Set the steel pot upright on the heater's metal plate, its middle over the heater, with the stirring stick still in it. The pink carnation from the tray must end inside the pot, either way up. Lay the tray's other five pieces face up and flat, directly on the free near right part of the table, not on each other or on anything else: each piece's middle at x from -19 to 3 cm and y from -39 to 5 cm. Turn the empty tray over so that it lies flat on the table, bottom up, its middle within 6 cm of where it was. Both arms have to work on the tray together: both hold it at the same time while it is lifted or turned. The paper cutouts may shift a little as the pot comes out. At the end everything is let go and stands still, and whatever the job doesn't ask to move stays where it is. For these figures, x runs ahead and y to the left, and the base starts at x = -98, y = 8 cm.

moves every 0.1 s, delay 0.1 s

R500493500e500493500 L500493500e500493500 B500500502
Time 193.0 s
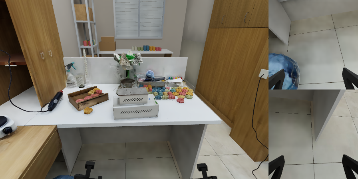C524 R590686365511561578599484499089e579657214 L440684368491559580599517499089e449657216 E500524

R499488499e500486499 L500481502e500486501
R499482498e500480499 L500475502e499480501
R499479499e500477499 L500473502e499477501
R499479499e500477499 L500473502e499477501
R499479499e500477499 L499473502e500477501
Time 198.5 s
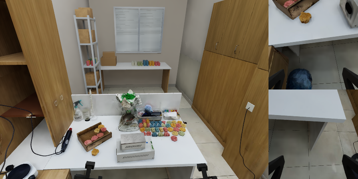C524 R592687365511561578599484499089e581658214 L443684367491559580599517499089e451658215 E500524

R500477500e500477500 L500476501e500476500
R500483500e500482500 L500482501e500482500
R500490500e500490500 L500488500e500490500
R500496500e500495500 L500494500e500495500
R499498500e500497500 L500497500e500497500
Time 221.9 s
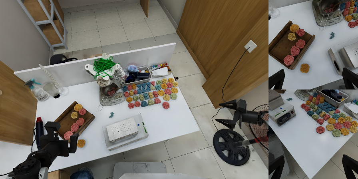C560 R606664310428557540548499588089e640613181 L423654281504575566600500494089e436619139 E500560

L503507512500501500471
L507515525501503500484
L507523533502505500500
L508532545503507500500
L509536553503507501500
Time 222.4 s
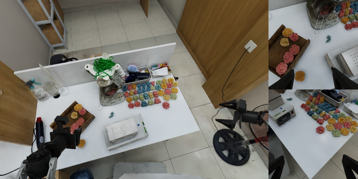C560 R606664310428557540548499588089e640613181 L428661291509574567599498489059e433625147 E500560

L512539559502508500500
L512539563503509500500
L511541565504509501500e479522563
L512545567504509501500e481521567
L513545568503510500500e485519569
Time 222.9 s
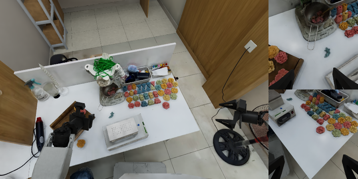C560 R606664310428557540548499588089e640613181 L435681315518571568597498476059e426636170 E500560

L512545570503510500500e490517573
L510540564503509501500e494514568
L510537559503508501500e497510563
L506527546502506500500e499506549
L502517533502503500500e500503535
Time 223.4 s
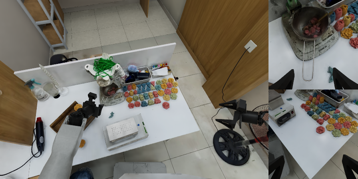C560 R606664310428557540548499588089e640613181 L442698339528568568593498464059e423643193 E500560

L498505516
L497500503
L497500499
L498500499
L498500499
L498499499
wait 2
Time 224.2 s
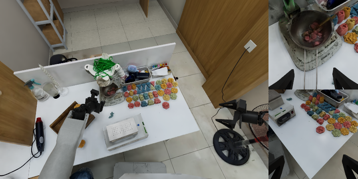C561 R609664310427557539547499589089e645613183 L445701343528567568593498463059e427644200 E500560

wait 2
L501504503
L501510506
L501518510
L502521514
L504519514
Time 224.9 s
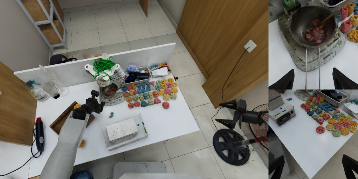C561 R609664310427557539547499589089e645613183 L444707345528567569593499463059e428644202 E500560

L505515511
L504512510
L504512510
L504511509
L505509508
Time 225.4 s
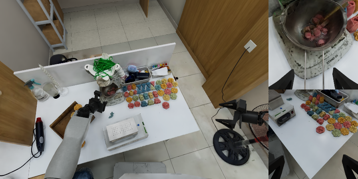C561 R609664310427557539547499589089e645613183 L446715349528567569593499463059e431645208 E500560

L503504505
L502500503
L501498502500501500460
L502498502500501500460
L502498502500501500460
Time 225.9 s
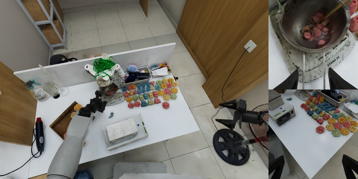C561 R609664310427557539547499589089e645613183 L446718351528567569593499463038e432646210 E500560

L501497502500500500470
L501497501500500500470
L500498501500500500470
L500498501
L500498500
L500498500
hold
hold
hold
L500498500
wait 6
L500492497
L500485495
L502479490
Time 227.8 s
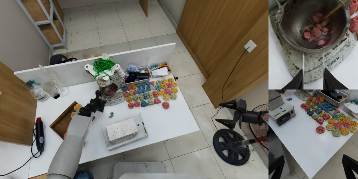C561 R609664310427557539547499589089e645613183 L447717350528568568593499463031e432646210 E500560

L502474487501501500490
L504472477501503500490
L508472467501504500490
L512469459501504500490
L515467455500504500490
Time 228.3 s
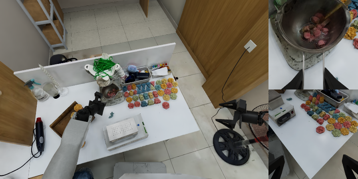C561 R609664310427557539547499589089e645613183 L450706340530568567592500460031e428644198 E500560

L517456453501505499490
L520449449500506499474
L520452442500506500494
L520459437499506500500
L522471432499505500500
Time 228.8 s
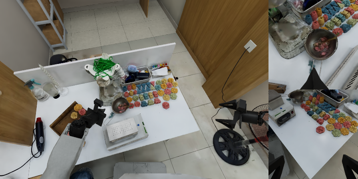C561 R609664310427557539547499589089e645613183 L457686321535567566588501453000e423637178 E500560

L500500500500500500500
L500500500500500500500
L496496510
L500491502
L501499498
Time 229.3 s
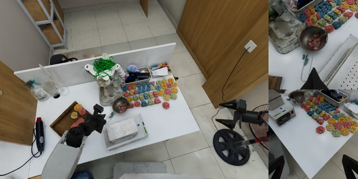C560 R606664310428557540548499588089e641613181 L457680312537567564586500450000e416633171 E500560

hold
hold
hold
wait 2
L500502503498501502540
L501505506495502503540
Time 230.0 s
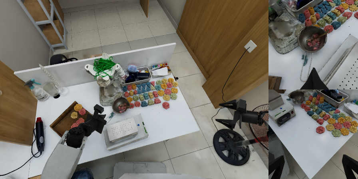C560 R606664310428557540548499588089e641613181 L458681311538567564586500449004e416633172 E500560

L502511515491504506540
L500515523488506509528
L500521531484508513514
L499524536481509515506
L498531533479509516500e469486590
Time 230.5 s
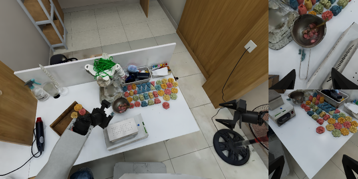C560 R606664310428557540548499588089e640613181 L460689316534582547582499442055e410636187 E500560

L487542527477508518500e413436634
R499497499 L492530527482507515500e420436624
R499496501 L481543524481506519500e428437628
L473556521478505522500e439436634
L468557518479503523500e448437627
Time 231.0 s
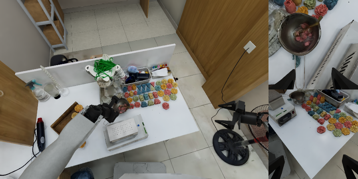C560 R609665311427557538546500589089e645611184 L472696322533588533576496435056e404631210 E500560

L461556516480502523500e456440618
L455549514483501522500e462444602
L451542514485499521500e466449587
L449534513488498519500e471454573
L450526513490498517500e476460559
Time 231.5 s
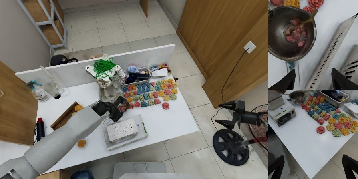C560 R609665311427557538546500589089e645612184 L476704323528593523573494432056e398626227 E500560

L455518513493498514500e481467545
L462510513495498511500e486474533
L472502513498498507500e491482520
L486494513501499503500
L497494507
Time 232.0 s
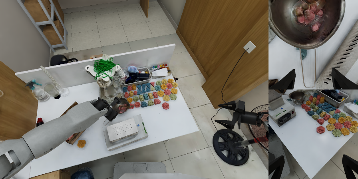C560 R609665311427557538546500589089e645612184 L463712325514598514575498434056e392616241 E500560

L501497501
L501498500
L501497501
L501497501
L501497501
L501498500
L501498500
L501498500
L500498500
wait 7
L501505501499500500492
L501512501499500501492
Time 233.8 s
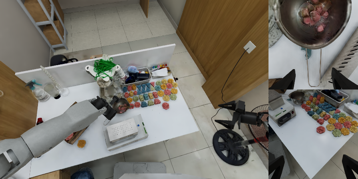C560 R609665311427557538546500589089e645612184 L462711326514598515575499434054e392616242 E500560

L502522501498500501495
L502527501498499502500e511501516
L501524502e508498516
L500515507
L499510511
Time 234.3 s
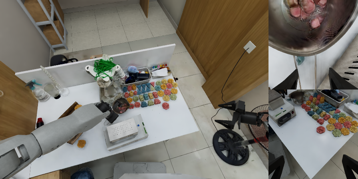C560 R609665311427557538546500589089e645612184 L464723324511599511575499434047e395618246 E500560

L499512505
L501508499e502496507
L502504496e499495506
L499499501499500499460
L498496505500500499460
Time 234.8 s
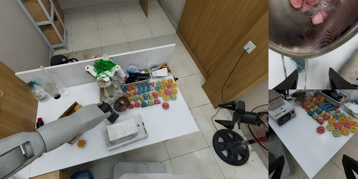C560 R609665311427557538546500589089e645612184 L464728325511599512574500433047e397618248 E500560

L498497504501499500467
L499499500500499500487
L495500502
L496499502
L496499501
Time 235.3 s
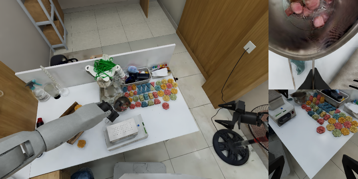C560 R609665311427557538546500589089e645612184 L465727326513598511575498434002e397618249 E500560

L496500500
L497500500
L497499500
L497499501
L498499501
L497499500
L498499500
L498499500
L498498501
L498498500
hold
hold
L499498501
L499498501
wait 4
L502499499
L503500498
L504501497
L506501496e499494507
L507500497500501499517e499494508
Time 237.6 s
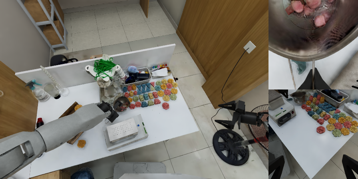C560 R609665311427557538546500589089e645612184 L464728326511599513575500434002e397618249 E500560

L506497500499501499517
L509494500499501497513
L512496496498501497500
L513496495498501497500
L514496495498501496500
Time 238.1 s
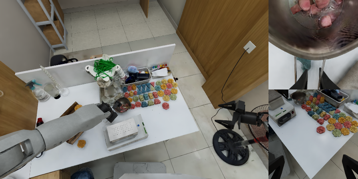C560 R609665311427557538546500589089e645612184 L462729326509599514576502435018e397617250 E500560

L511497495498501497500
L506494498
L505491500
L503488500
L502486500e493487507
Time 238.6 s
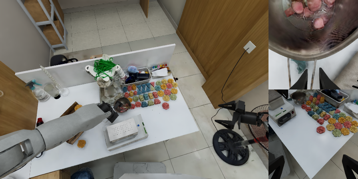C560 R609665311427557538546500589089e645612184 L465727325511599512575500434018e396616251 E500560

L500485500e490484509
L498482505
L499480507
L500482502
L498486500e492485507
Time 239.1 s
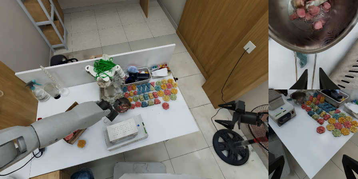C560 R609665311427557538546500589089e645612184 L465721326512599512575500434018e393612253 E500560

L496489502e492483510
L493490510501500500540
L492492514502500500540
L496496508501500499531
L499498502500500499512e499493505
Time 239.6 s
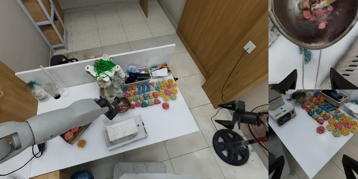C560 R609665311427557538546500589089e645612184 L463717328512599512575499434054e390607256 E500560

Le499494504
L499498501
L499497503
L500497502
hold
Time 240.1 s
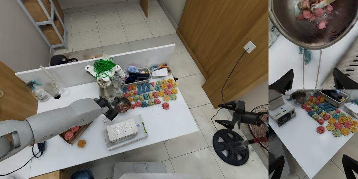C560 R609665311427557538546500589089e645612184 L463717327512599512574499433062e390606257 E500560

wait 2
L500500501501501500500
L501502503501503499500
L501503504501505499500
L501503504502505499500e501491511
L502503505502504499500e502492511
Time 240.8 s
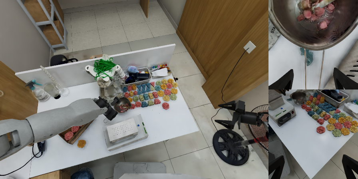C560 R609665311427557538546500589089e645612184 L462719328513598513572499431062e390606258 E500560

L504502506501503499500
L504503507
L504507502
L504510499
L504512498
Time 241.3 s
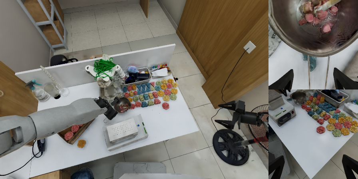C560 R609665311427557538546500589089e645612184 L462722331515598514570500429062e391605261 E500560

L504511497
L503511496
L503507496
L503503496
L503500497500501499460
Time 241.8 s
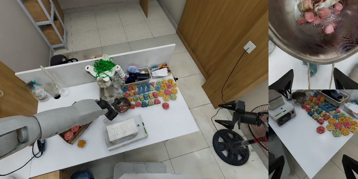C560 R609665311427557538546500589089e645612184 L462726331515598514570500429062e394607261 E500560

L503500497500501499460
L502500497499501500460
L501500497500501501469
L500499498500501501470
L500499498500500500470
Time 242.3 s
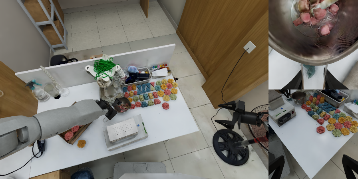C560 R609665311427557538546500589089e645612184 L463726330516598514570499428031e394607261 E500560

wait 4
L500494498
L500489499
L499482499
L499477502
L500470505
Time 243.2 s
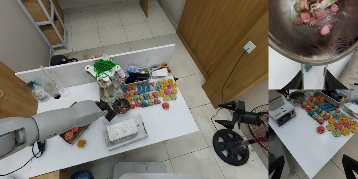C560 R609665311427557538546500589089e645612184 L462725327514598512569499428031e392606260 E500560

L500464508
L501467509
L500473509502500499471
L502485503500500499489
L502492502
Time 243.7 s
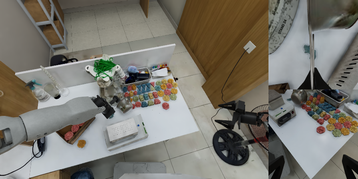C560 R609665311427557538546500589089e645612184 L461713329514598514569501428002e387601259 E500560

L503495503
L503495503
L503495503
L503495503
L502496502
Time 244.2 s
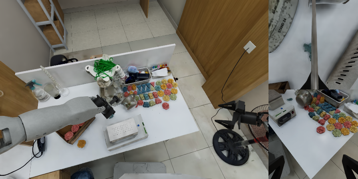C560 R609665311427557538546500589089e645612184 L461713328514598514569500428000e386601259 E500560

L501497502
L501498501
L501498500
hold
L500499500500500500520
L500499500500500500520
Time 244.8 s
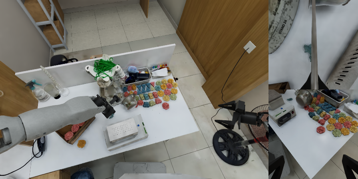C560 R609665311427557538546500589089e645612184 L461712329514598514569500428002e386600259 E500560

L500499500500500500516
hold
hold
hold
hold
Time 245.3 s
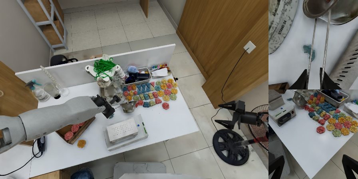C560 R609665311427557538546500589089e645612184 L461712329514598514569500428020e387600259 E500560

L502494502
L504490504
L508488507
L510488511
L512491513
L512494513e509495516
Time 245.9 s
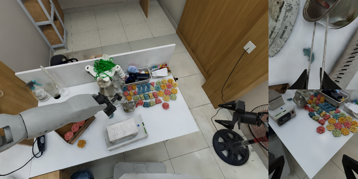C560 R609665311427557538546500589089e645612184 L464709331515598514569499428020e388600261 E500560

L513495513e510495517
L512492518
L511492518
L510494513
L505496507
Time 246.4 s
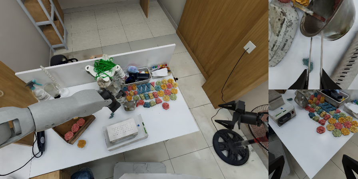C560 R609665311427557538546500589089e645612184 L471708336516598514569499428020e392600266 E500560

L501497504
L498498502
L497499501
L497498501
L499498501
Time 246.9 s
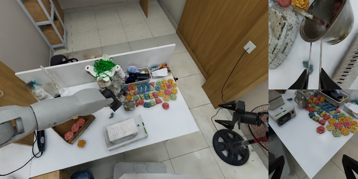C560 R609665311427557538546500589089e645612184 L472707338515598514569499428020e393601268 E500560

L499498500
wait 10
L500499501501502501500
L500498501503504503500
L500497502507507505500
L499498501509508507500
L501500499509510507500
L499501500509510507500
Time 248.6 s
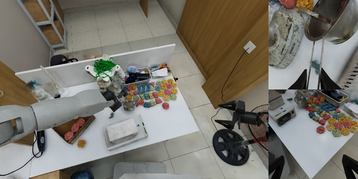C560 R609665311427557538546500589089e645612184 L470707339509597522562512423020e393600268 E500560

L497501502510510507500
L499501502511510506500
L499502501510510507500e499505493
L498502500509510507500e500507490
L499504496508509506500
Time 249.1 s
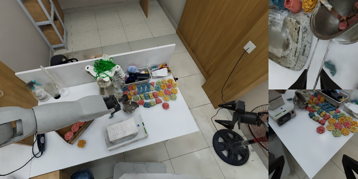C560 R609665311427557538546500589089e645612184 L468708341501592539545534418020e392600268 E500560

L499505493507509506500
L500503495506507505500
L501499500505506503500e500507491
L502498500503503501500e500506491
L501502495
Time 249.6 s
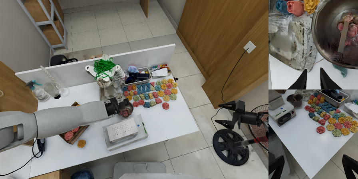C560 R609665311427557538546500589089e645612184 L468708342498587550532548418020e392602265 E500560

L499507489497501501480
L500502495499501500480
L501499498500500500493
hold
hold
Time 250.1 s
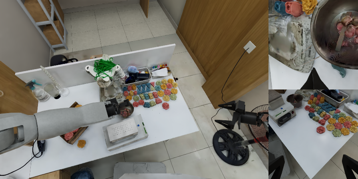C560 R609665311427557538546500589089e645612184 L468710340498587549531547417000e393603264 E500560

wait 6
L500499499499498499540
L500499499498495497540
L500500498496491495534
L499501497495487493514
L498502495494482491500e502512485
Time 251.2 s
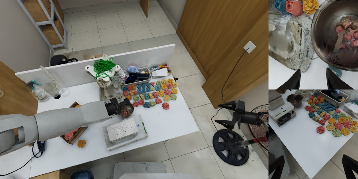C560 R609665311427557538546500589089e645612184 L469709340499589546541543419041e393605262 E500560

L498504492492479489500
L498507488491478489500
L498508489491478489500
L498508488491477488500
L500507489491477488500e502506491
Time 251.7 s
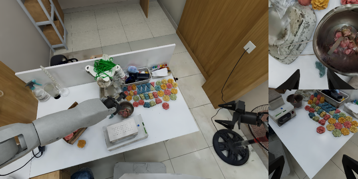C560 R609665311427557538546500589089e645612184 L468710338501594534575522437042e394611255 E500560

L501507490491477488500e501503494
L500503495492478488500
L499499501494477488500
L499503495492477488500
L500507490491477488500
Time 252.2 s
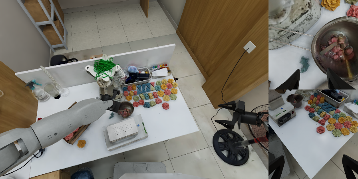C560 R609665311427557538546500589089e645612184 L468710336511597524596496472042e395615250 E500560

L501507489491477488500e500504490
L500506491492478489500e499502491
L498502497493478489500
L497501499494481491500
L497504495494484492500
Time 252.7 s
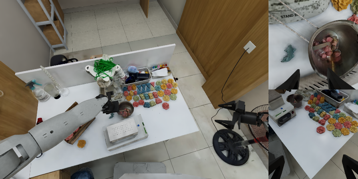C560 R609665311427557538546500589089e645612184 L469712333524596516596474511042e396618245 E500560

L498504495496489495500
L498503496497493497500
L498500500499496499500
L499498503
L499498502
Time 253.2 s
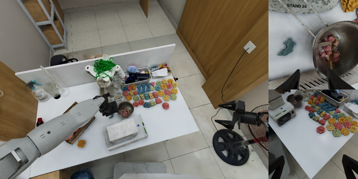C560 R609665311427557538546500589089e645612184 L469714331528595515591469526042e396620242 E500560

hold
hold
L501504502
L503509503
L505512503
L507512505
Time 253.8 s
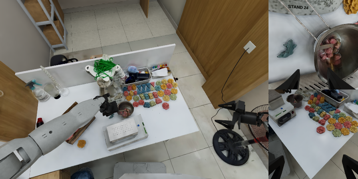C560 R609665311427557538546500589089e645612184 L469716332528595515591469527042e397621242 E500560

L506514504
L506513506
L505510506
L505509506
L503504504
